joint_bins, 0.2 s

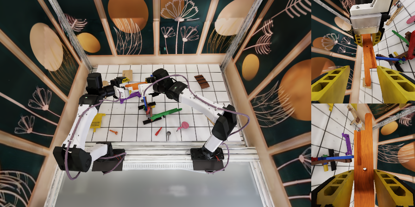R joints 49 95 88 -27 1 -67, 341 53 276, 58 59 -57, 63 11 77, 38. L joints -5 64 61 -25 47 80, 307 156 315, 53 -78 -33, -59 -6 -80, 54. Camera -182 3 951, 51 1 -86, -1 -100 -1

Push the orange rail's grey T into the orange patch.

127 128 128 128 127 127 0 128 128 129 127 127 129 148
